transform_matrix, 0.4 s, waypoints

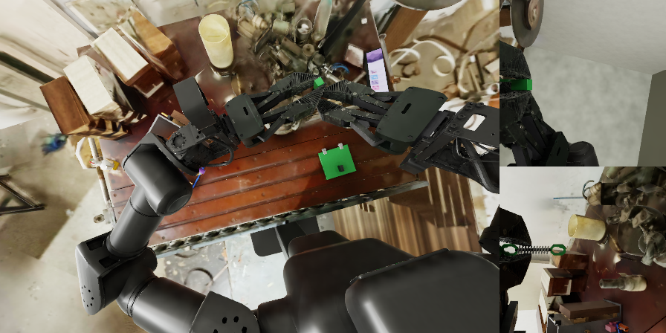R 389 -29 378, 67 51 -54, -65 76 -8, 10. L 398 -13 413, 20 -98 9, -96 -18 22, 13. Camera 288 136 700, 1 1 -100, -25 -97 -1
right matrix: -0.369 -0.647 0.668 0.389 -0.400 0.759 0.514 -0.029 -0.839 -0.077 -0.539 0.378; gripper: 0.010
left matrix: 0.199 -0.959 0.203 0.398 0.132 -0.179 -0.975 -0.013 0.971 0.221 0.090 0.413; gripper: 0.013

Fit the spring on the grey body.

right matrix: -0.367 -0.647 0.668 0.388 -0.397 0.758 0.517 -0.029 -0.841 -0.076 -0.536 0.378; gripper: 0.021
left matrix: 0.198 -0.959 0.202 0.398 0.131 -0.179 -0.975 -0.013 0.972 0.219 0.090 0.413; gripper: 0.000
